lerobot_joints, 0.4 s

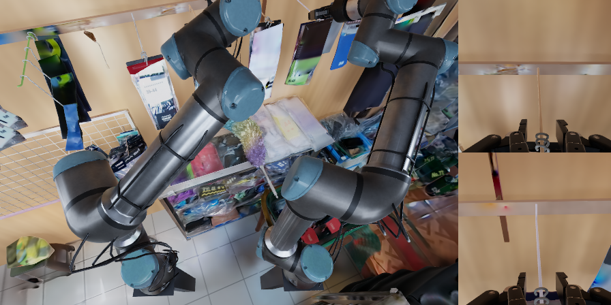R joints 65 -80 56 -114 -53 153, 719 -322 693, 80 28 -53, 33 -94 0, 38. L joints 32 -83 46 -73 -34 114, 573 57 729, 80 28 -53, 33 -95 0, 38. Camera -97 7 1092, 54 -2 -84, -3 -100 1
{"right_j1.pos": 64.6, "right_j2.pos": -80.2, "right_j3.pos": 56.1, "right_j4.pos": -114.3, "right_j5.pos": -53.2, "right_j6.pos": 152.6, "right_grip.pos": 44, "left_j1.pos": 32.5, "left_j2.pos": -82.6, "left_j3.pos": 46.2, "left_j4.pos": -73.4, "left_j5.pos": -34.4, "left_j6.pos": 113.9, "left_grip.pos": 44}

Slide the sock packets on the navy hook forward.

{"right_j1.pos": 60.5, "right_j2.pos": -85.6, "right_j3.pos": 59.5, "right_j4.pos": -110.2, "right_j5.pos": -50.2, "right_j6.pos": 149.0, "right_grip.pos": 43, "left_j1.pos": 26.0, "left_j2.pos": -83.1, "left_j3.pos": 39.1, "left_j4.pos": -56.4, "left_j5.pos": -32.8, "left_j6.pos": 102.5, "left_grip.pos": 44}
